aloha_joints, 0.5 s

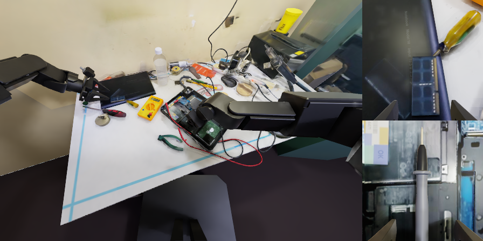R joints -55 29 90 -113 -58 -41 61, 483 -25 39, 30 29 -91, 71 -71 0, 49. L joints 69 -54 -85 49 24 -67 20, 602 386 61, 22 -65 -73, -96 -26 -6, 45. Torso joints 100. Base. Camera 220 26 470, 50 1 -86, 0 -100 -1
[1.196, -0.947, -1.489, 0.855, 0.410, -1.164, 0.345, 0.45, -0.959, 0.499, 1.573, -1.979, -1.005, -0.711, 1.071, 0.49, 0.100, 0.000, 0.000, 0.000]

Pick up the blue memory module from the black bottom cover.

[1.173, -0.927, -1.489, 0.843, 0.420, -1.139, 0.343, 0.46, -1.069, 0.488, 1.514, -2.081, -1.044, -0.753, 1.197, 0.50, 0.100, 0.000, 0.000, 0.000]
